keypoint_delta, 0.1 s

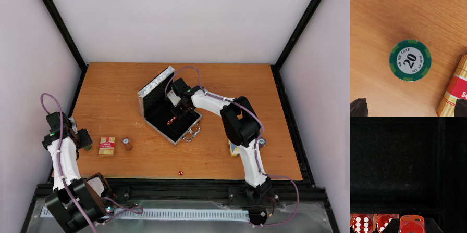R 2 889 567, -29 92 25, 66 0 75, 14. L -411 817 373, -19 91 37, 88 -1 47, 58. Camera 934, -1 85 52, 100 1 0

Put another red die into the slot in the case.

R501509499511501508492502486 L500500500504500502496500498
